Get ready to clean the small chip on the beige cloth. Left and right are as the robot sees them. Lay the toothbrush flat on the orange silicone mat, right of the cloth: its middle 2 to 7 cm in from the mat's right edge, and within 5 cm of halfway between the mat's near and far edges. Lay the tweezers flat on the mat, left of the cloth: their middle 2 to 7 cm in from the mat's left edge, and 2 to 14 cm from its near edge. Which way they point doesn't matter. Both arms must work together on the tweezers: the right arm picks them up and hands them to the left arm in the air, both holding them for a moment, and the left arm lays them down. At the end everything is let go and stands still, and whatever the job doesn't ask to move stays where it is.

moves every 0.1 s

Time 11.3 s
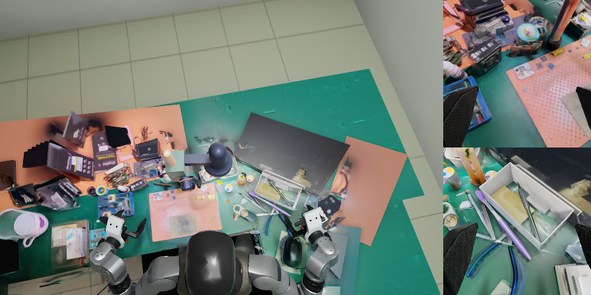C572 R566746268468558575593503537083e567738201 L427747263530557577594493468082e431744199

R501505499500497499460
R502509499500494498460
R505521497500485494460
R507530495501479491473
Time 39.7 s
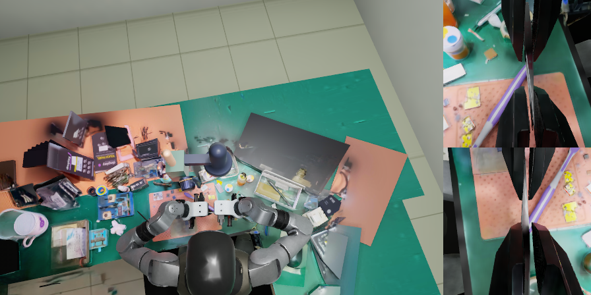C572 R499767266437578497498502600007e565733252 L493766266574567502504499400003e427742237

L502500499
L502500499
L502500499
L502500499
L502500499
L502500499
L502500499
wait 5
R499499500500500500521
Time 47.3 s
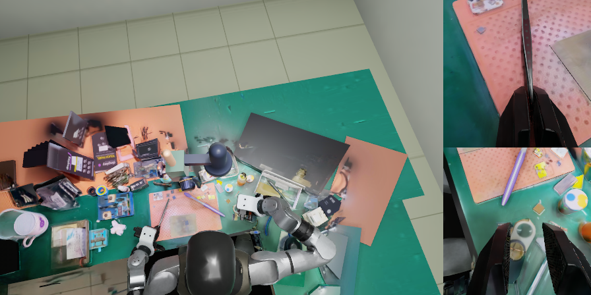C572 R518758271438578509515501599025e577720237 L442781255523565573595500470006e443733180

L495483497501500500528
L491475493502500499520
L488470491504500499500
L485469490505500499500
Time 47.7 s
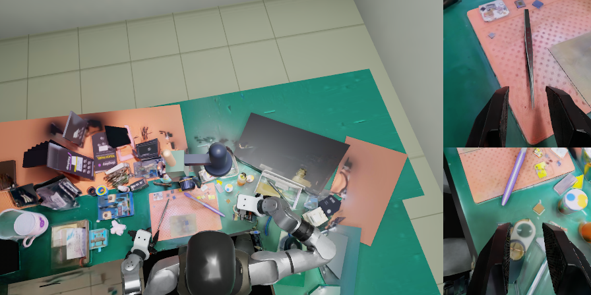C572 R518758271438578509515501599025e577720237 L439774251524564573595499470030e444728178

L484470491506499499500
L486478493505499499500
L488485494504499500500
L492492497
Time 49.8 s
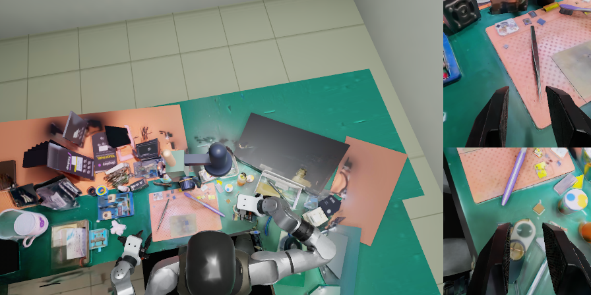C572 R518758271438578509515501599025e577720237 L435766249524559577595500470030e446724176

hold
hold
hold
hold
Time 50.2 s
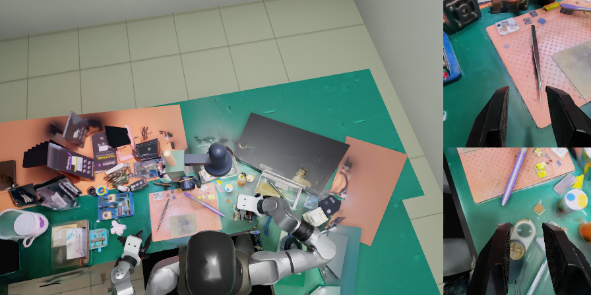C572 R518758271438578509515501599025e577720237 L435766249524559577595500470030e446724176

hold
hold
hold
hold
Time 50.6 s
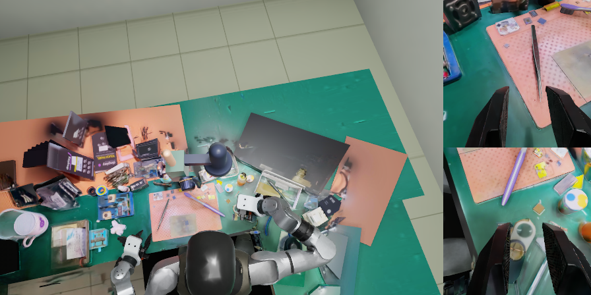C572 R518758271438578509515501599025e577720237 L435766249524559577595500470030e446724176

done
